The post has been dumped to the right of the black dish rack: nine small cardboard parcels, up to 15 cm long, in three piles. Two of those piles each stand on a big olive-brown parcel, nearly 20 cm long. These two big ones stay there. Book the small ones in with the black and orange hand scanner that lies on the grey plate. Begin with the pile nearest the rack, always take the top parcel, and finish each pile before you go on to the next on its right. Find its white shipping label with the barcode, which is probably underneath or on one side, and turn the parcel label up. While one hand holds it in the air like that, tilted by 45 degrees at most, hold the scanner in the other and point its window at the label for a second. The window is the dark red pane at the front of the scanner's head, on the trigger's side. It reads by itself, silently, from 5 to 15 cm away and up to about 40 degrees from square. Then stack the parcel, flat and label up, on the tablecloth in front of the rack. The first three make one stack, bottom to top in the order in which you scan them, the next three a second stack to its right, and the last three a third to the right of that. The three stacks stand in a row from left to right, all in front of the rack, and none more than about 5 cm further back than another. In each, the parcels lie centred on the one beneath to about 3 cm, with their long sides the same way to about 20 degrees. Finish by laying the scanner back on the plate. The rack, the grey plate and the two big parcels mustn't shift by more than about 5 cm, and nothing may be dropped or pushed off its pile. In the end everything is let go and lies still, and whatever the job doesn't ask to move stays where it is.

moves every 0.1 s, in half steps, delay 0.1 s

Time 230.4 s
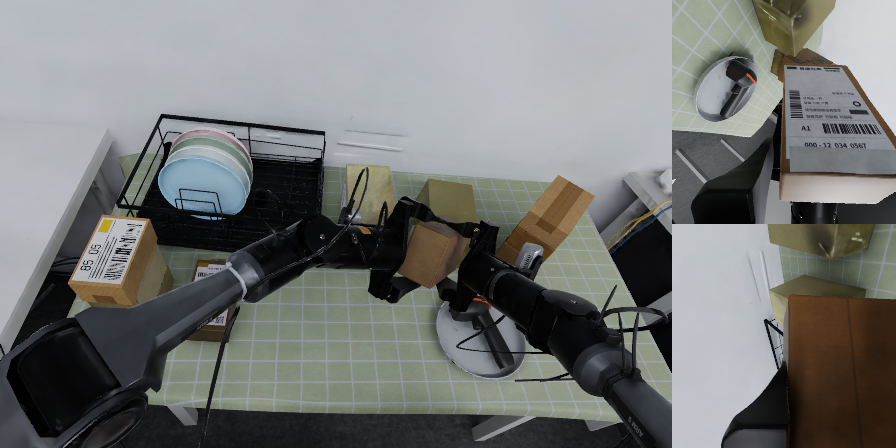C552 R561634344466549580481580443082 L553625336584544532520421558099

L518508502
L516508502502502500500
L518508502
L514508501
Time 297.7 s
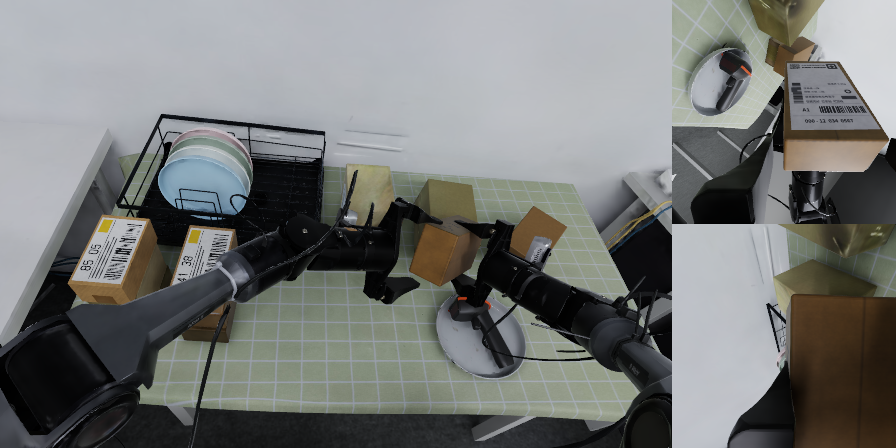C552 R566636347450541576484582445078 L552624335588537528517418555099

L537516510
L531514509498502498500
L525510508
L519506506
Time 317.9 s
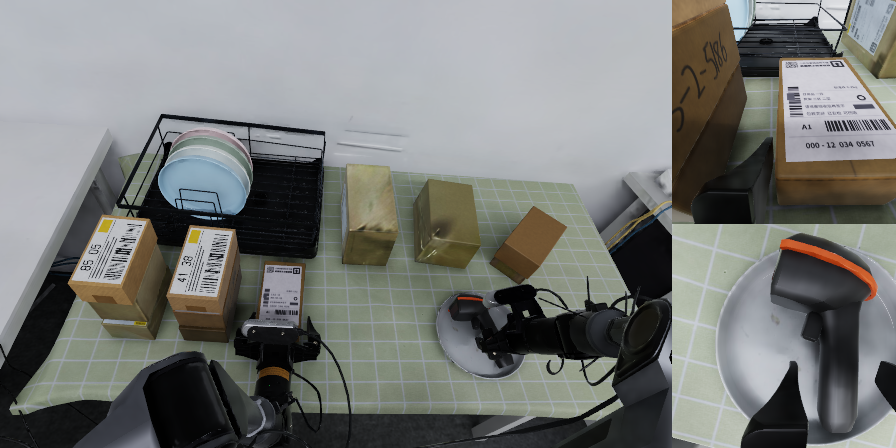C552 R601679326490594531596501528069 L496683329502541591600502497099

R512440509498506502500 L494474437
R521446525498514502530 L494476437
R527452537498520502530 L494476437
R530456548498526502517 L495470460
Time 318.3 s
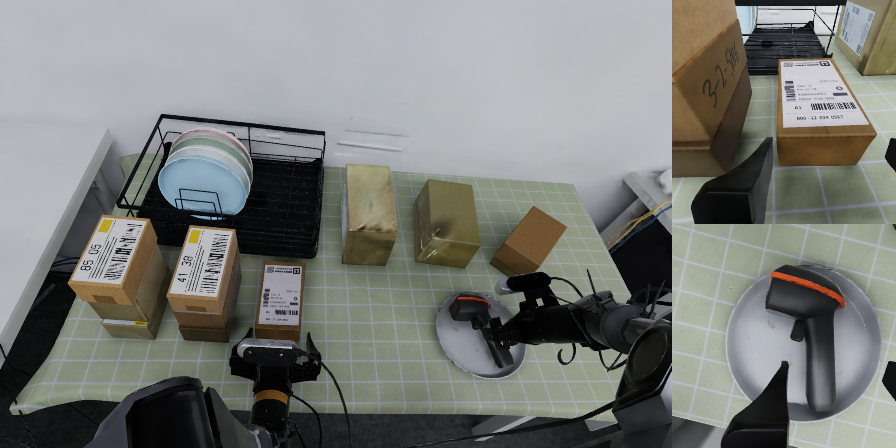C552 R604671330491594532598503519098 L496679319502540591600502497099

R531458552498526502500 L492462480
R529464554496526501500 L493472494
R527468553495526503500 L493488496
R527470553495528503500 L495500497
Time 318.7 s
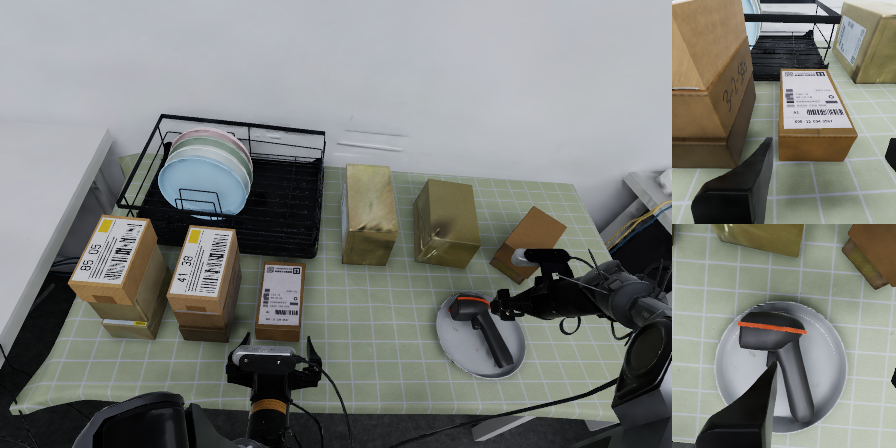C552 R609665338494595532600504505099 L496674318502539592600500498099

R529470556496528501500 L497504497
R529472556496528499500 L497504497
R529472556496528499500 L497504497
R531472556496530499500 L497504497
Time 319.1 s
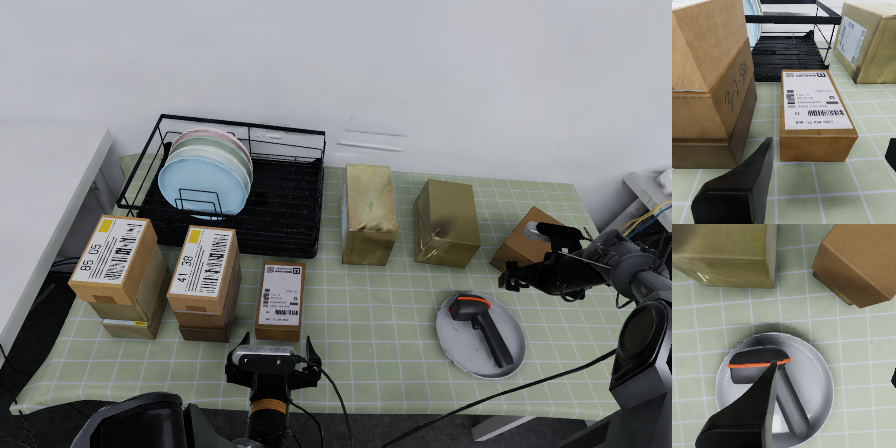C552 R614661347498595531599506489099 L495674318501540592600501498099

R531470556496530499500 L498504498
R531470556496532499500 L500504498
R531472556497532497500
R530472558497532497500
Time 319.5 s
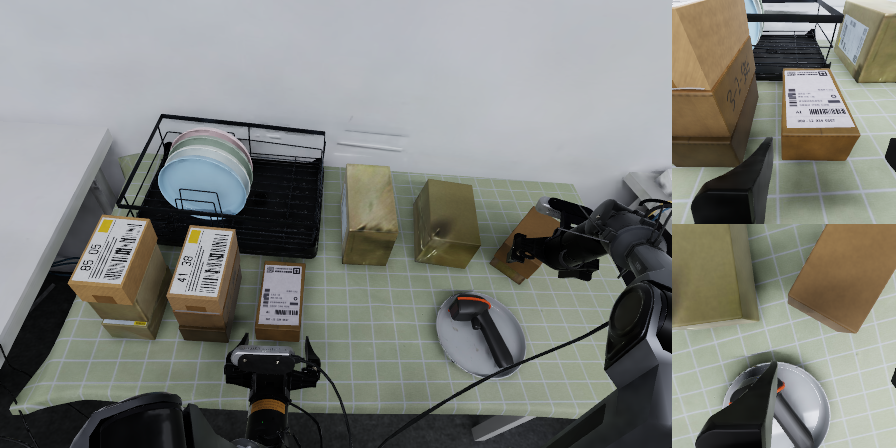C552 R619656358504595529595506469099 L495674317501540592600501499099

R530472558497532495500
R530472558497534495500
R530474558497536493500
R532478558497536493500
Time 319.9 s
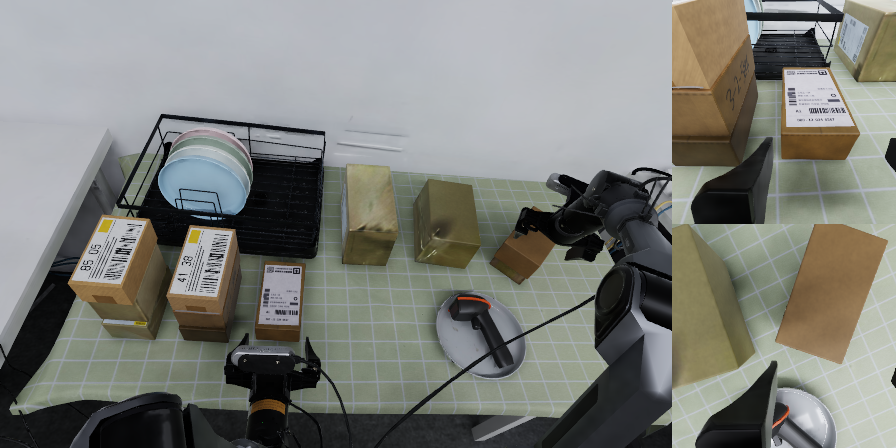C552 R624652367511596527587504451099 L495674317501540591600501499099

R531482556499536494500
R522488538499526494500
R520498531499520494500
R518506529499516494500
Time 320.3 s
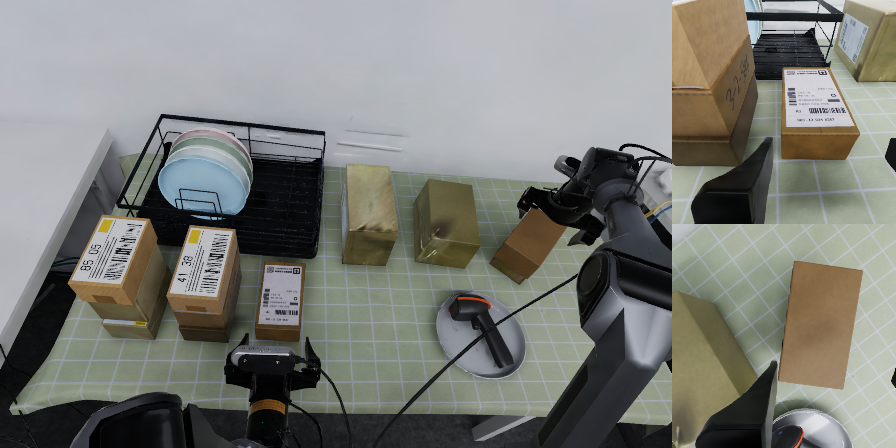C552 R627651374516596525580502440099 L495674317501540591600501499099

R516506528499514494500
R514510521499508496500
R509512514499504496500
R508512510
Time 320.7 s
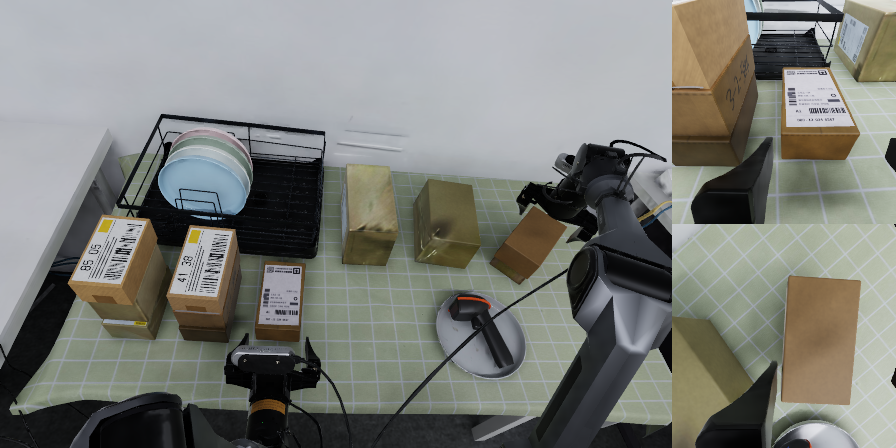C552 R629654377518596523576501435099 L495674317501540591600501499099

R508510510
R508508512
R509508514503500495500
R509506516505500495500
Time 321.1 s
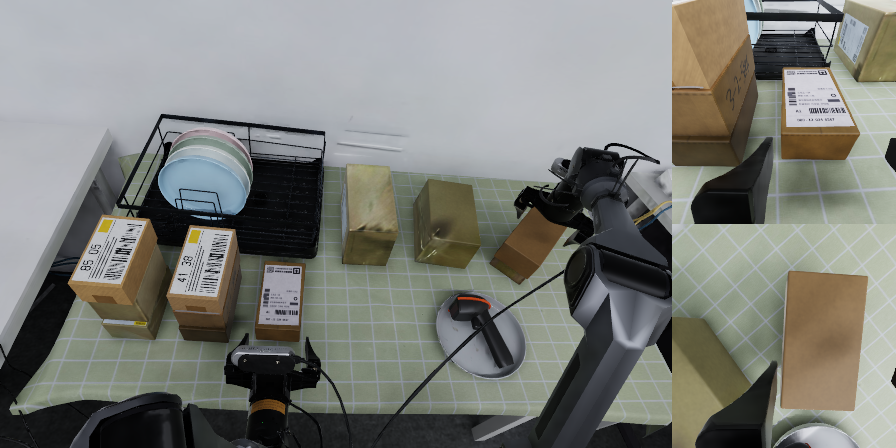C552 R629657377517596521576501435099 L495674317501540591600501499099

R509500514505500495500
R508496512503500495500
R507494508503500495500
R507494508503500495500
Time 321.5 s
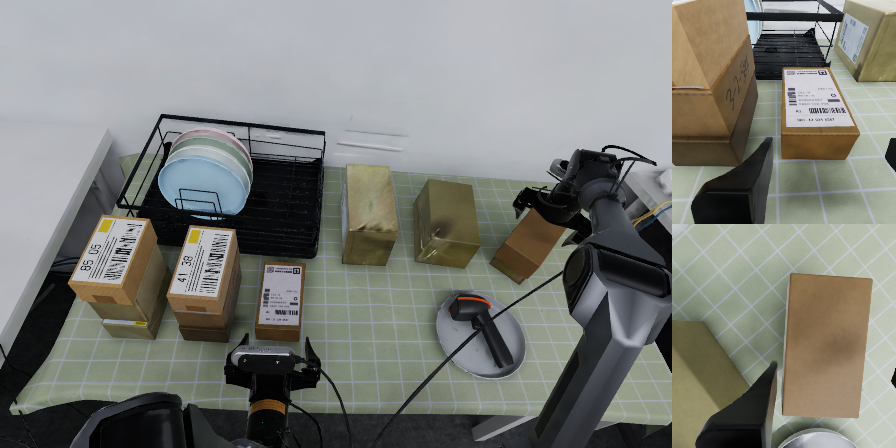C552 R630658378518596522576501435099 L495674317501540591600501499099

R507492508503500495500
R507494508
R505494505
R503494507
R499496504
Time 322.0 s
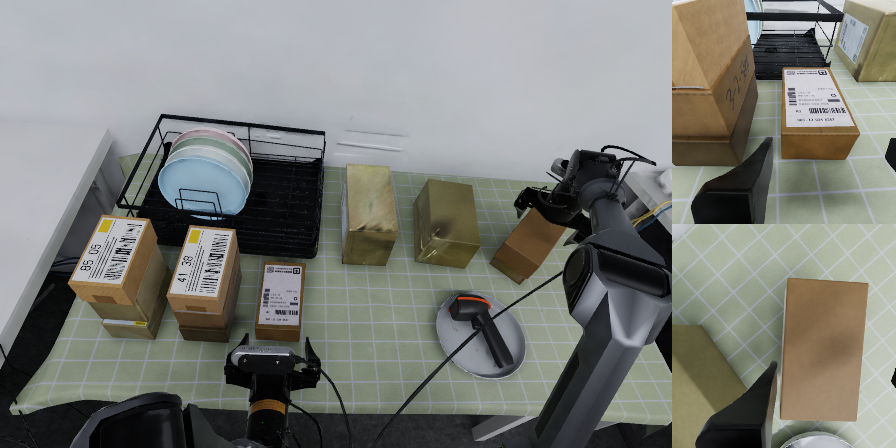C552 R631658378520595523576500435099 L495674317501540591600501499099

R499496504
hold
hold
hold
hold
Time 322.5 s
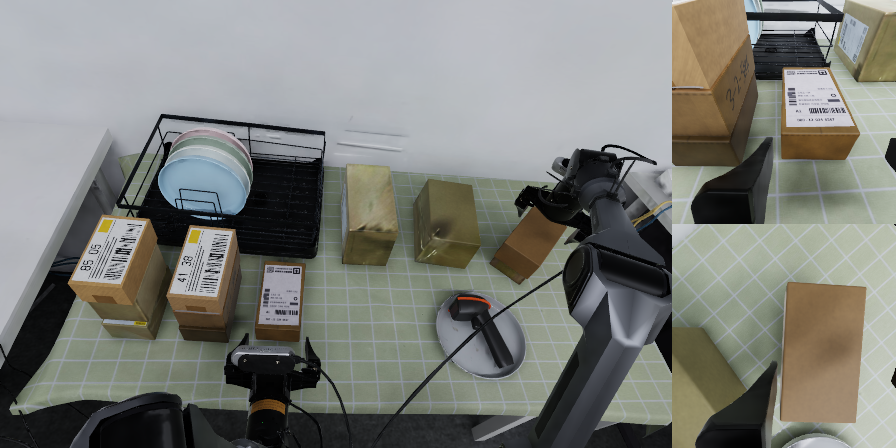C552 R631657379520595523576500435099 L495674317501540591600501499099

hold
R503516505
R504532511
R505538513
R506536512
R506526510
R505518507
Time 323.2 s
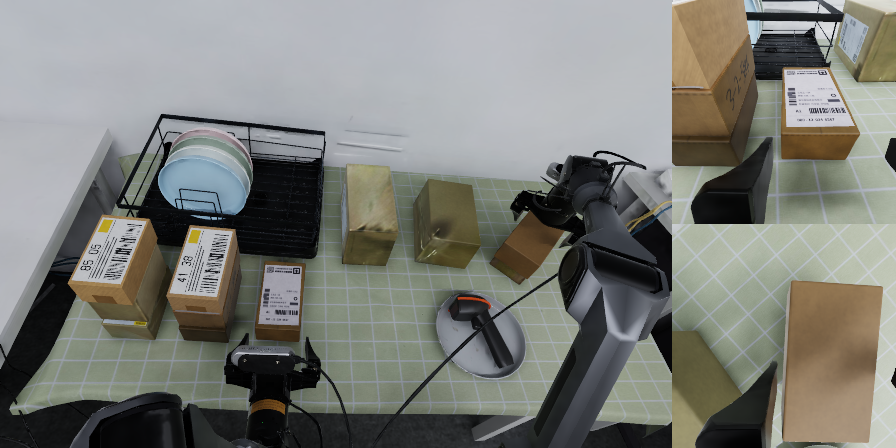C552 R632664380520595523576500435099 L495674317501540591600501499099

R505512507
R505512505
R505516505
R505520507
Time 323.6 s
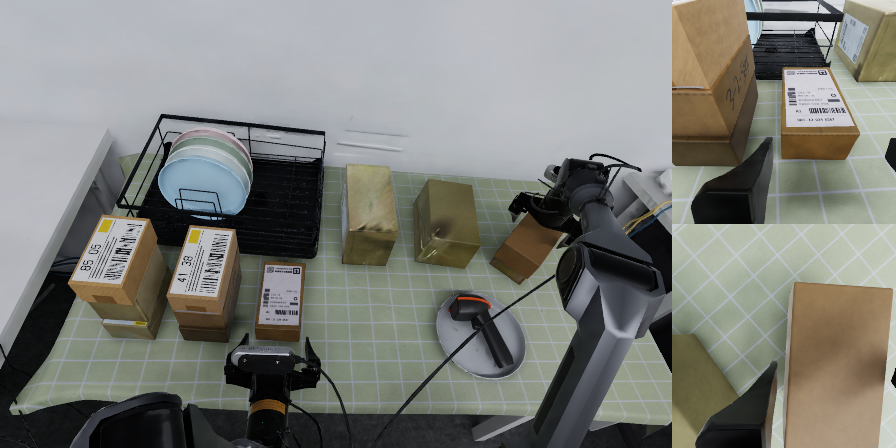C552 R632666381520595523576500435099 L495674317501540591600501499099

R508530510502504500500
R511542513502506500500
R511544513502506500500
R514544511502506500500
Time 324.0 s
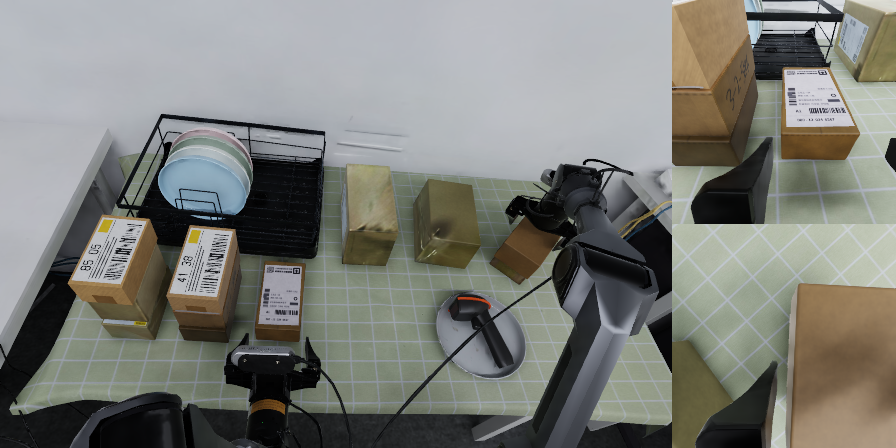C552 R633672383520595523575501433099 L495674317501540591600501499099

R511528507
R508512502
R506502499502502498460
R506498499502502498460
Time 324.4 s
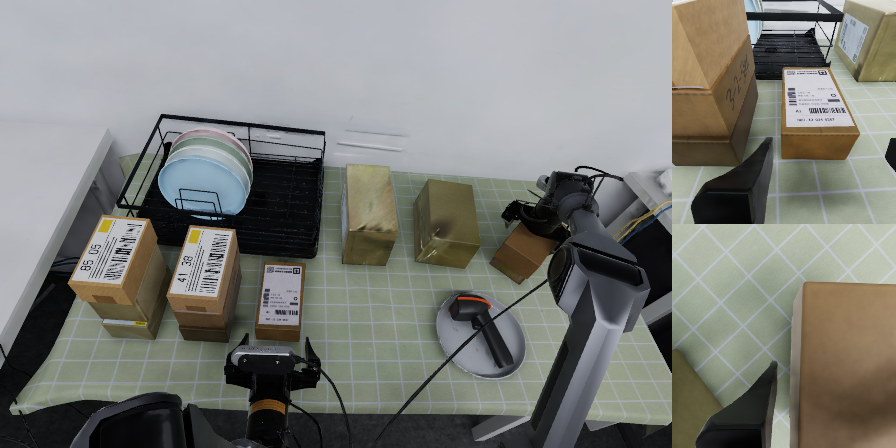C552 R634675384520595524574501433084 L495674317501540591600501499099

R506500499502502500460
R505500497500502500460
R505500497500502500460
R504498499500502500460
